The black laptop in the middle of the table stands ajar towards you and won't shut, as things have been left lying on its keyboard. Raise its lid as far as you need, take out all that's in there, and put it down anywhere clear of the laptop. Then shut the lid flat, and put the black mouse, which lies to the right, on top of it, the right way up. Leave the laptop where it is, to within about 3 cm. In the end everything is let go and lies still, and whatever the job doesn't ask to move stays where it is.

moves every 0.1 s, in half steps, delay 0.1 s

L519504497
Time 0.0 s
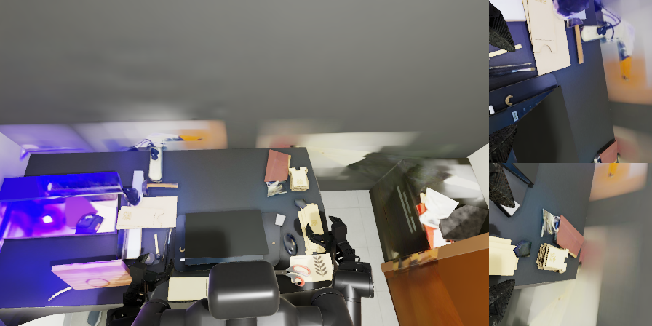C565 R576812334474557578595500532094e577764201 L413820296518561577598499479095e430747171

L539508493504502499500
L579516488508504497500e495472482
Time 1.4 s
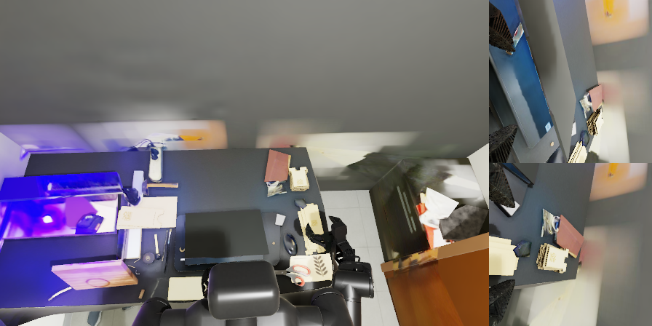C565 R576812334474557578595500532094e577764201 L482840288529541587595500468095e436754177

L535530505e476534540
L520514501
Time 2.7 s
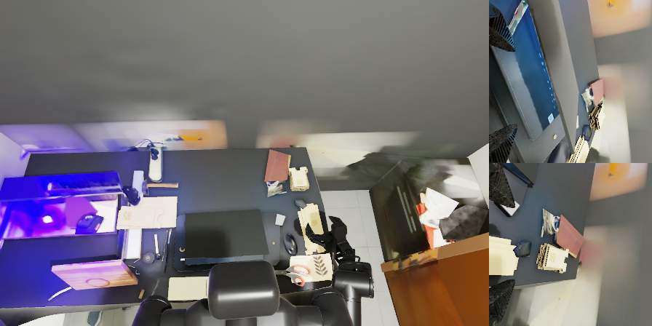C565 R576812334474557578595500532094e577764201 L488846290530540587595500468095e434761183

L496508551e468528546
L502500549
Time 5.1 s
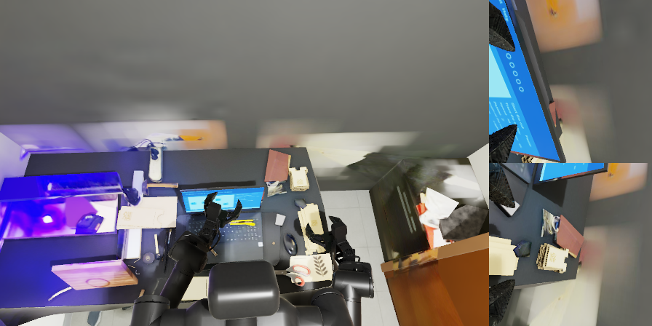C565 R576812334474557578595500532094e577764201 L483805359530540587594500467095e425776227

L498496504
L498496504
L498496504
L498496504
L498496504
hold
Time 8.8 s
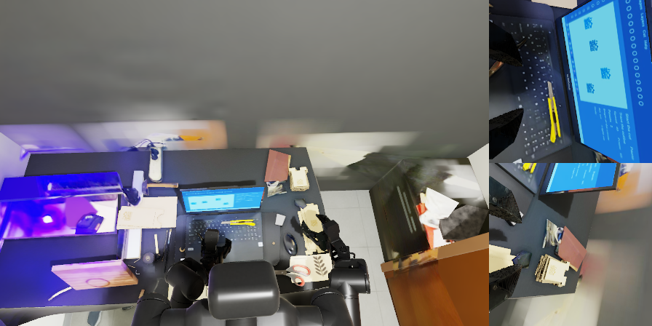C565 R566816335466559573590497544057e582763204 L470824313503580560600498497057e436772203

R386546507494450485500 L458558492485446496489
R380548509494450485500 L463558489484446494500
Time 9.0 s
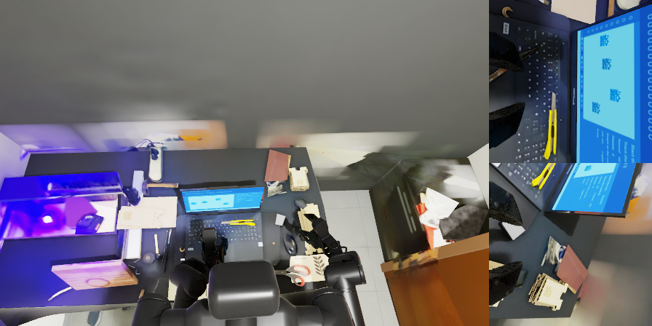C565 R555821335458563566581494558053e589763209 L467829312493582556599497516044e442772203

R382544512495450486500 L462560487483446497500e500508522
R381544513495450486500 L462556494484448498500
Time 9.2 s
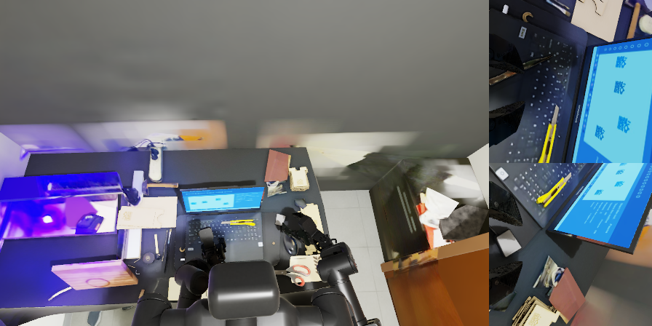C565 R543826335450566556569492572053e592764218 L463834311485586549593496536042e445773204

R385542515497452485500 L467554494486450497500
R382540515497452485500 L473544496489458498500e495510532
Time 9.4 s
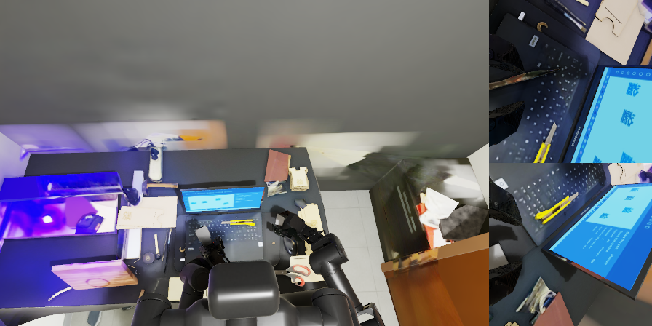C565 R531832335445570545555491583053e593765228 L459839311477588542585497553042e445774207

R382540515497452485500 L478538496490466500500e490510531
R384538518498454487500 L483526500493476500500
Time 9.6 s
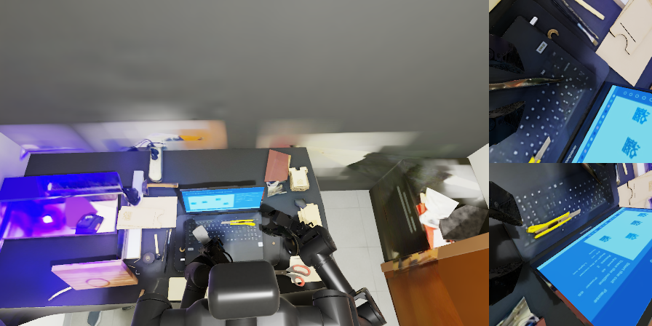C565 R520837335442574534540490591053e591767238 L456843310472590535576498565042e445775209

R387536518497454488500 L489520498496484501500
R406528518498462489500 L493512497497492499500e477504513
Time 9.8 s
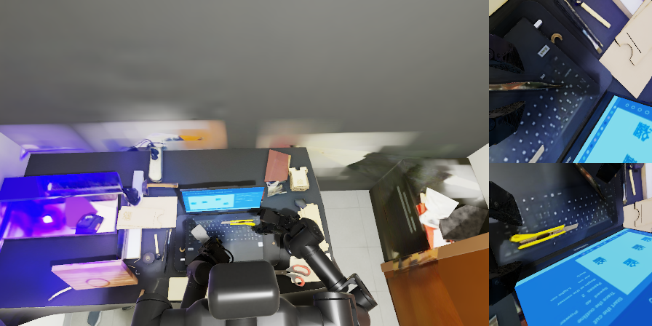C565 R508842335441578522524490597053e587768249 L455845310470590531571499571042e444775212

R420520520502470492500 L495508496e461504514
R446514513501478494500 L493506500
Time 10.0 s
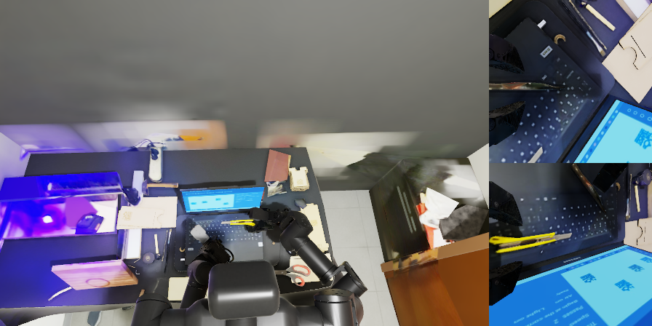C565 R500845337441580514511490599053e581768258 L455845310470591530569499572042e443776213

R461510507499486496500 L499506498
R484504508501494497500 L498506497e478502510
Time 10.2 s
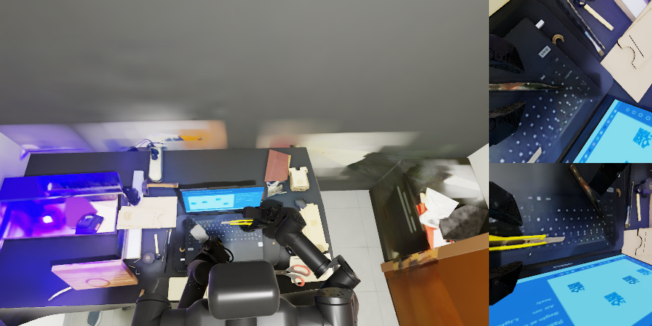C565 R495846337442581510504490599053e577768262 L455845310470591530569499572042e440776213

R491500504 L497506495e478502510
L494504499
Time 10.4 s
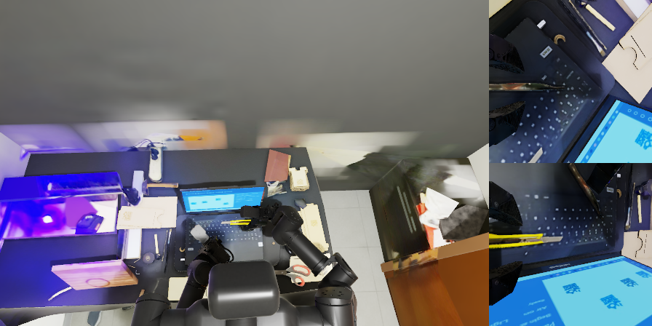C565 R493847338442581509502490599053e576767264 L455846310470591530569499572042e439776214

hold
hold
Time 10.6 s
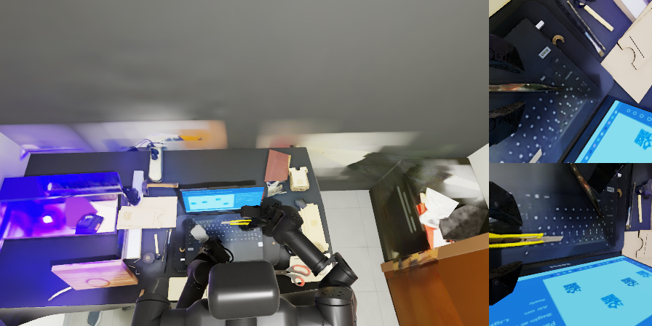C565 R493847338442581509502490599053e576767264 L454846310470591530569500572042e438776214

hold
hold
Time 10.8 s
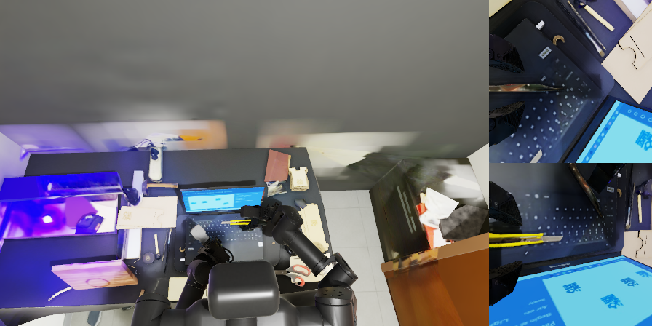C565 R493847338442581509502490599053e576767264 L454846310470591529569500572042e438776214

hold
hold
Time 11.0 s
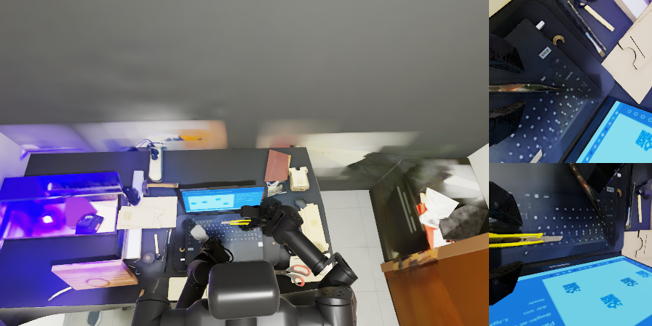C565 R493847338442581509502490599053e576767264 L454846310470591529569500572042e438776214

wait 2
R501514497 L501516502
R502530496 L501532502500504500500
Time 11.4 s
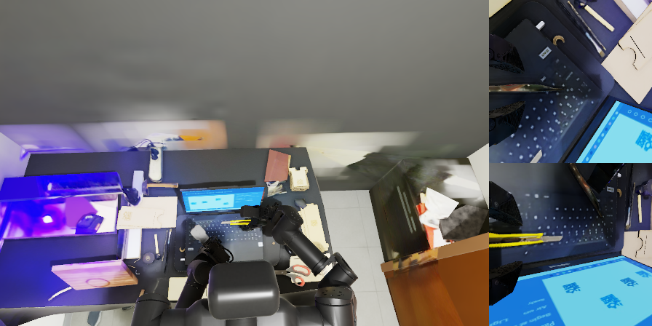C565 R493847338442581509502490599053e576767264 L454847310470591529569500572042e437776215

R504540495497502499500 L503542501e477502516
R504542495 L500542500500504500500e472502519
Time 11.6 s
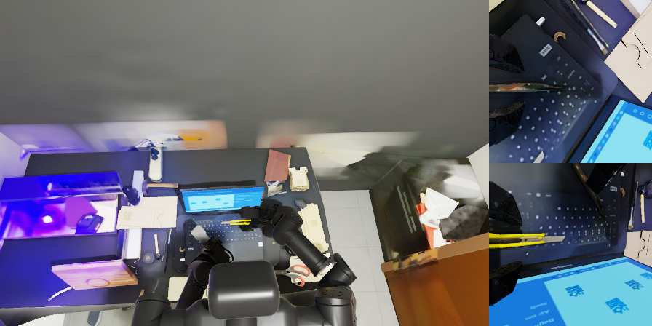C565 R493850338442581509502490599053e575768264 L455850310470591530570500571042e437776215

R501534497 L499534503
R500526500 L501526502
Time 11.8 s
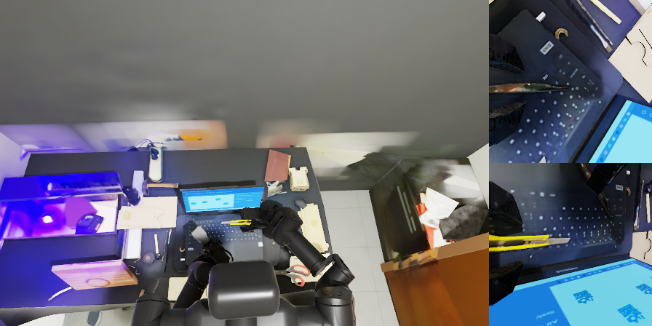C565 R494854337443581509502491600053e574768264 L454854310471591530571500571042e434776217

R498512501 L501514502
L503504501e491500508
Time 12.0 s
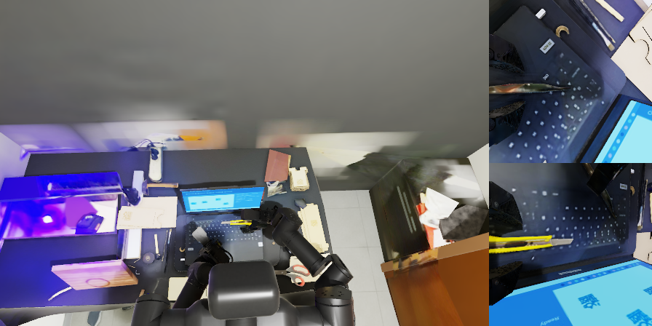C565 R494857337443581509502491600053e573768264 L454857310470591530571500570042e434776217

Le491500508
hold
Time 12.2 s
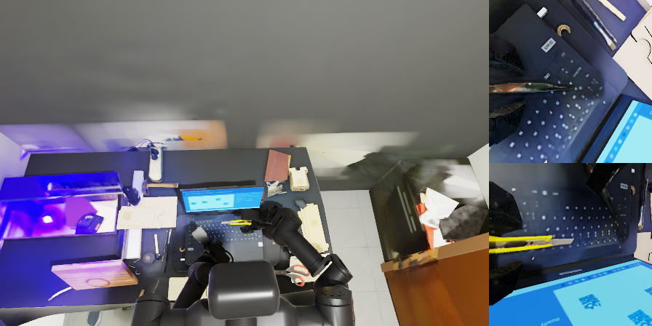C565 R494857337443581509502491600053e572768265 L455857310471591530571500570042e433776218

hold
hold
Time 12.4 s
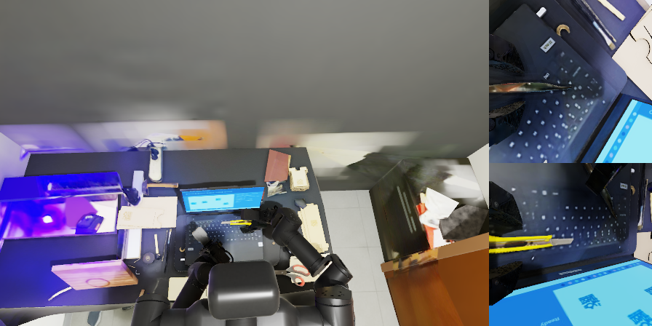C565 R494857337443581509502491600053e572768265 L455857310471591530571500570042e433776218

hold
R500500500500500500460 L500500500500500500460
R500500500500500500460 L500500500500500500460
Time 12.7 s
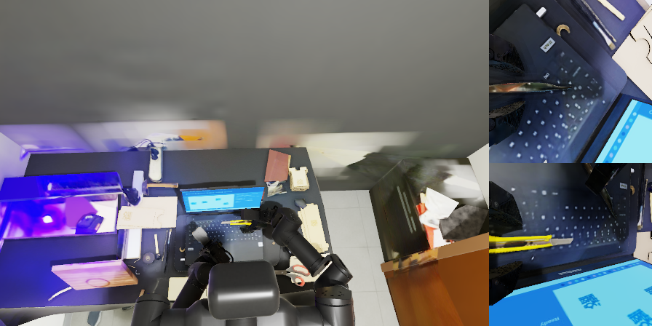C565 R494857337442581509503491600049e572768265 L455857310471591530571500570037e433776218

R500500500500500500465 L500500500500500500467
R500500500500500500483 L502502499500500500485
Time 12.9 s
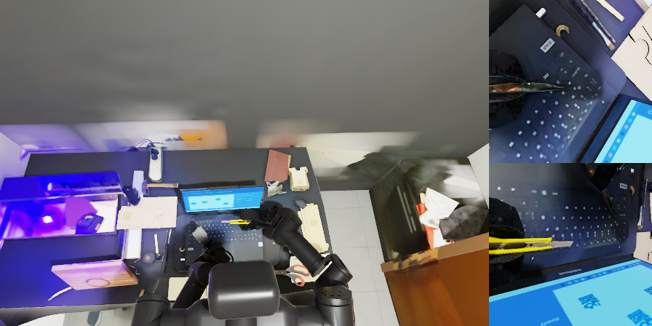C565 R494857337442581509503491600026e572768265 L455856310470591530571500570014e433776218

R502500499500500500485 L502498499500500500488
R502500499500500500485 L502498499500500500488
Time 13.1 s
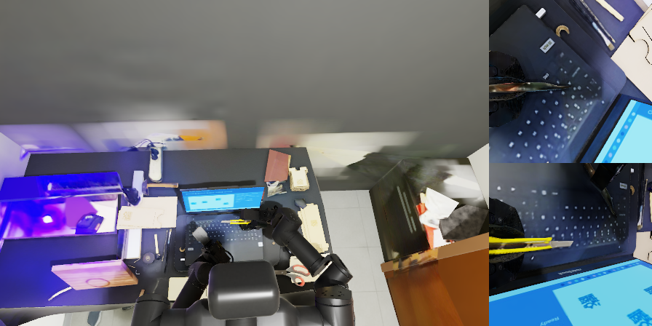C565 R494857337442581509503491600025e573768265 L455856310470590530571500570012e433776218

R500500500500500500485 L502498499500500500488
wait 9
R500484500 L501480502
R500466500 L500462500
R515440497501506502490 L496442493502506499490
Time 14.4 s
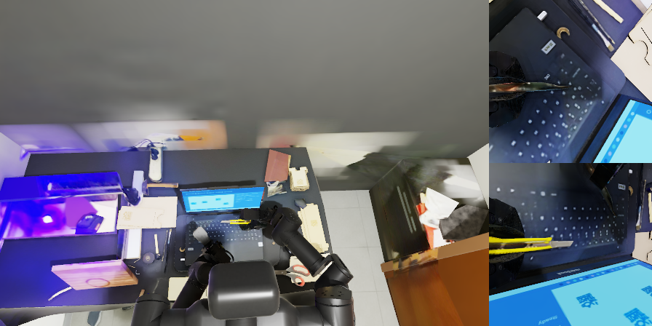C565 R493854337442581509503491600025e573768264 L455854310470591530571500570012e432776218

R532426493500512500490 L488432482500514500490
R574454481498528501490 L482452473501532502490e421478476
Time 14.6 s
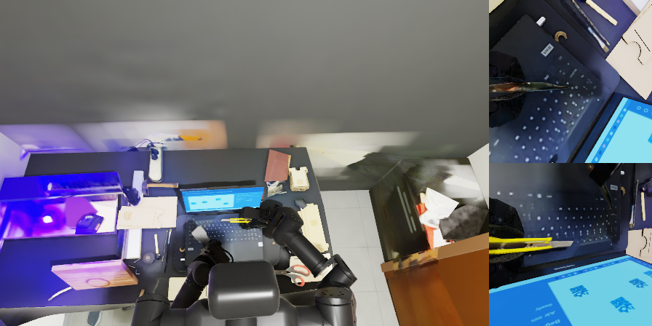C565 R495848337443581510506491599025e577768262 L455848309472591531573500568012e429775216

R603482474499544503490 L479478469503548501490
R628508461494550502490 L474496455499556503490
